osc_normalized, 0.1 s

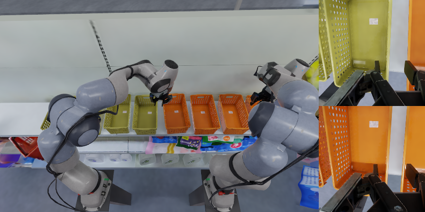R 425 -621 218, -4 22 -98, 0 -98 -22, 49. L 429 -13 223, -2 21 -98, 0 -98 -21, 45. Camera -154 -42 1139, 53 2 -85, 0 -100 -2

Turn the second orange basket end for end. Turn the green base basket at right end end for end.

[0.000, 0.000, 0.000, -0.006, -0.003, -0.002, -1.00, 0.001, 0.000, 0.003, -0.002, 0.000, -0.003, -0.94]
